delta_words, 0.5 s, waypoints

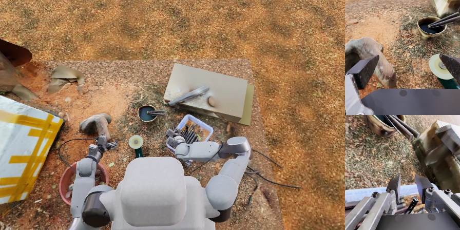R 28 1446 517, -17 64 75, 53 -58 62, 27. L -376 1340 422, 20 60 78, 97 1 -25, 101. Camera 1569, 1 92 39, 100 -1 0

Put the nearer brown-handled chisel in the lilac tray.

R left 56 up 10 away 73 tipaway 8 ccw 29 tipright 19 open 1
